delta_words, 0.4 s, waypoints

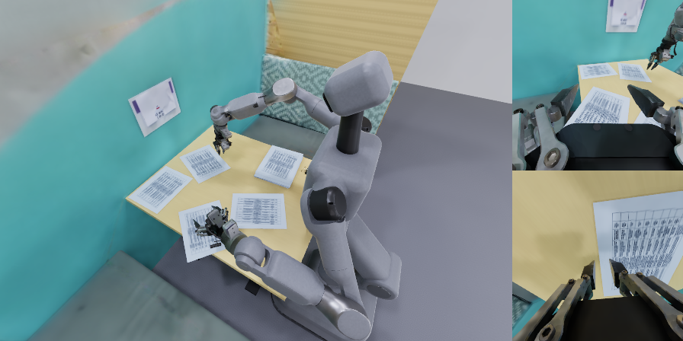R -214 935 1057, -10 99 14, -81 0 -59, 28. L -213 777 515, -66 28 69, 72 -3 70, 88. Camera 991, 0 72 70, 100 0 0

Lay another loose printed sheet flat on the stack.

R right 2 down 40 away 1 tipaway 0 open 1
